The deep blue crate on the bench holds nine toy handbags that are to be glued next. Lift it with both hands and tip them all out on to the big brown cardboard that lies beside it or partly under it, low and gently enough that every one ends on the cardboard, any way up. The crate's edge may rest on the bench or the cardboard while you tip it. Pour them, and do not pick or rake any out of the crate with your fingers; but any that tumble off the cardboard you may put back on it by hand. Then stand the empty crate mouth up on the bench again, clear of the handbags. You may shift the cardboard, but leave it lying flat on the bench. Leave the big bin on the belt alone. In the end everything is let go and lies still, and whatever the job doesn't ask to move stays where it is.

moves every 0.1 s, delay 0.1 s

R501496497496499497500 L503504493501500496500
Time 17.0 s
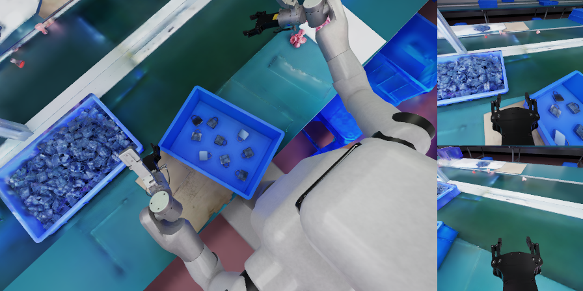C580 R527686405425559530538502592070e612659316 L429685275451555567580499559070e497679168

R501491494493499495500 L506508486502500493500
R501483492491498493500 L509512477503499489500
R500481487488496491500 L512514473504498486500
R500481485488496490500 L513514472503498486500e513492477
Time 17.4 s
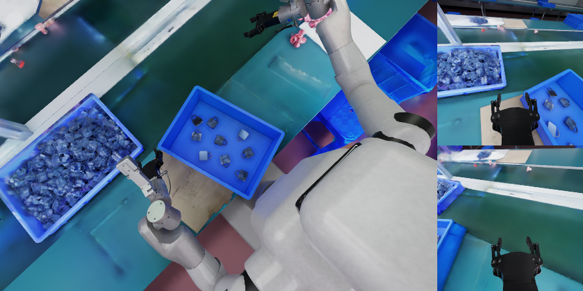C580 R527684400430568519536512592070e612654321 L432688269459558570580486559070e501678164

R500482483488497491500 L514512474502498485500e509491478
R498485478487497492500 L513509476501498486500
R498488476487496492500e503468519 L514507479501498485500
R496491472487496492500e505466517 L516504483501498484500
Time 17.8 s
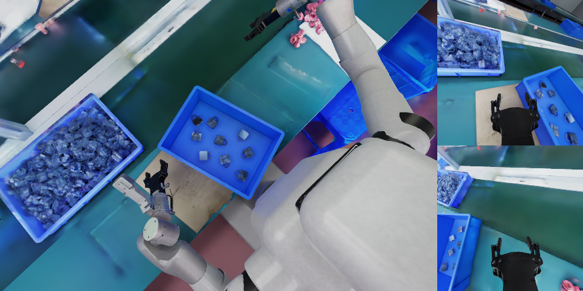C580 R526679390438579499533527590070e612644329 L439693260471564572573466559070e506676157

R499494473488497491500 L515502486501498485500e493489480
R500495485493498495500 L508503489499499492500
R504498483493499494500e510456511 L508503491498500492500
R500500475491499494500 L515500494500500488500e491492488
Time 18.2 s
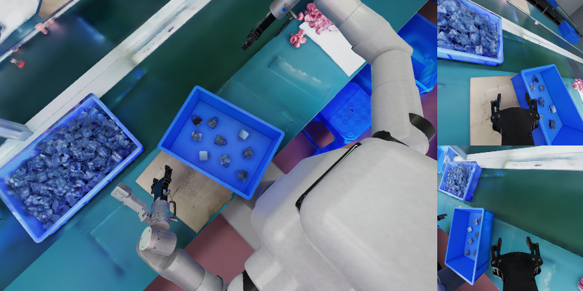C580 R523678378445581481531541586070e614629335 L445693256483567572564452560070e506674153

R498498478493498495500 L511500493499500491500e489489485
R496498477493498496500 L511501494498500491500
R493501472492499497500 L513500496498500489500
R494503471492498497500 L512499498499500490500e477479479
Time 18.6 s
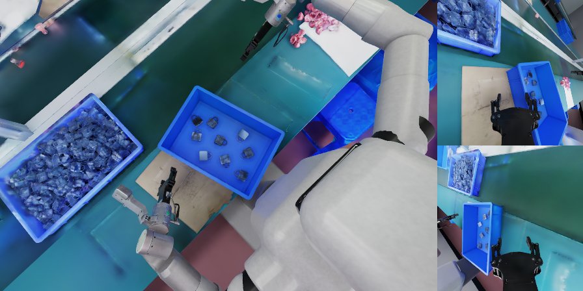C580 R522679366450581469532551580070e615617338 L452693254494569572556442560070e501670149

R494504470492498498500 L512499499499501491500e472473475
R491506469492499498500 L515502498497502490500
R491507468492499498500 L513501499497502490500
R491508468493498498500 L513500501498502491500e476479489
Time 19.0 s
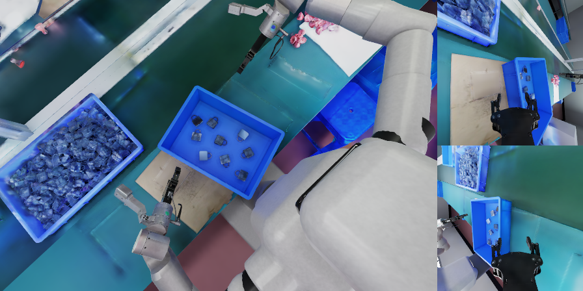C580 R519681353453577458533560573070e613614339 L457691254506570571546435560070e492662142

R491509467493499498500 L512499503498502492500e475477490
R492509468493499499500 L513501501497502492500
R497508480495499499500e495494502 L507501501498501496500
R497507484496500499500e494491502 L505501502499501497500
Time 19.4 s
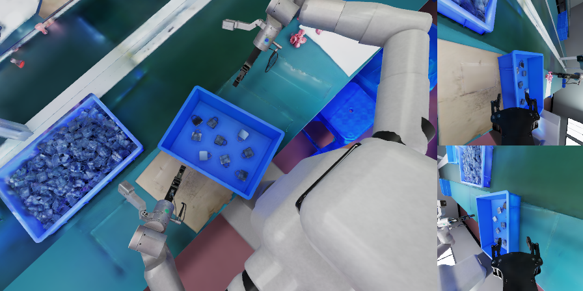C580 R515684341455573450534567567070e612614339 L462691255516570569540431560070e484656139

R494503486498500499500 L506500502499501496500e485485496
R494503485498499500500 L505500502499501496500e484483495
R496503487497499500500 L505502500499502497500
R498504489 L504501501
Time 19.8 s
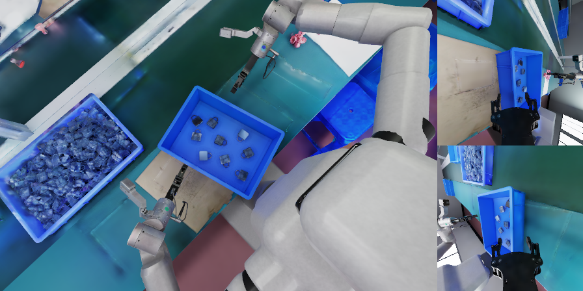C580 R513686336455571447534569564070e610612340 L465690256521570569537429560070e480651138

R498504491498500499500e495492502 L503500501499501498500
R498504491e494490502 L504499501e490489498
R497501494499499500500 L502500501499500499500e491489498
R496500493 L504501500499501498500
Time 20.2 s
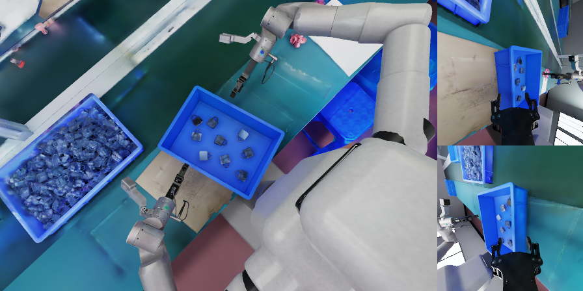C580 R513687332455570444535571561070e609611340 L466690257523569568536429561070e477649138

R497502494 L503501500
R499502496
R500501498e498494501
Re498494501
